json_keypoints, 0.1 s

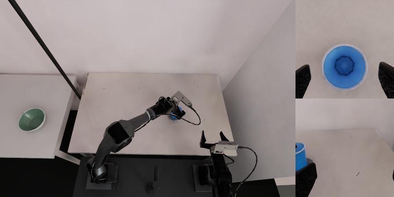R 181 -303 149, 98 -5 -19, -4 -100 2, 94. L 342 -125 116, 32 -39 -86, -76 -65 1, 92. Camera -92 43 1000, 49 0 -87, 1 -100 1
{"right": {"points": [63.3, -297.8, 172.3, 183.4, -246.6, 148.1, 178.3, -360.2, 150.0]}, "left": {"points": [302.7, -78.9, 219.0, 299.1, -162.2, 116.1, 384.2, -88.8, 115.0]}}

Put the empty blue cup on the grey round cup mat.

{"left": {"points": [290.7, -64.6, 270.1, 286.4, -147.8, 166.7, 372.4, -73.3, 165.8]}}
